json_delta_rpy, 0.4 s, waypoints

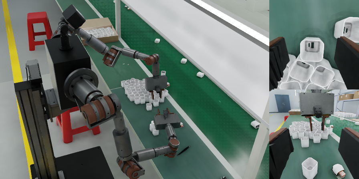R 475 -120 149, 23 97 0, 97 -23 0, 50. L 545 118 82, -3 -21 -98, -99 11 0, 48. Camera -241 -1458 1342, 30 77 -56, 93 -37 0

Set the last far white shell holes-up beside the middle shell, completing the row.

{"right": {"position": {"x": -0.2, "y": 0.0, "z": -0.3}, "rotation": {"roll": 0.0, "pitch": -0.1, "yaw": 0.0}}, "left": {"position": {"x": 2.5, "y": 0.3, "z": -2.5}, "rotation": {"roll": 0.0, "pitch": 0.0, "yaw": -3.7}}}
